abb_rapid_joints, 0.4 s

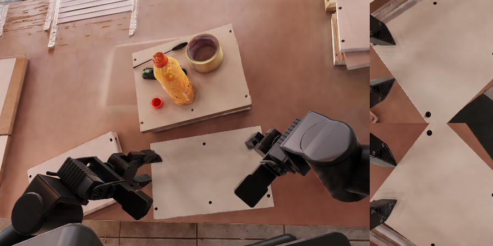R joints 6 -88 33 -140 24 22 41, 293 -255 68, 28 20 -94, 80 50 35, 55. L joints -38 45 -70 -126 -44 21 -72, 345 27 72, 21 -29 -93, -58 73 -36, 53. Camera 76 -241 902, 39 17 -90, -24 -93 -28
T_ROB_R: MoveAbsJ [5.7,-88.5,33.2,-140.2,24.1,22.4,41.4], vmax, fine, tool0;
T_ROB_R: g_MoveTo 54.7;
T_ROB_L: MoveAbsJ [-38.2,44.7,-69.7,-126.2,-44.4,20.5,-72.0], vmax, fine, tool0;
T_ROB_L: g_MoveTo 53.5;

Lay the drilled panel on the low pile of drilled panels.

T_ROB_R: MoveAbsJ [3.6,-80.0,33.8,-142.0,30.8,23.5,49.0], vmax, fine, tool0;
T_ROB_R: g_MoveTo 51.7;
T_ROB_L: MoveAbsJ [-36.7,49.4,-67.9,-129.3,-41.9,18.9,-69.3], vmax, fine, tool0;
T_ROB_L: g_MoveTo 51.6;
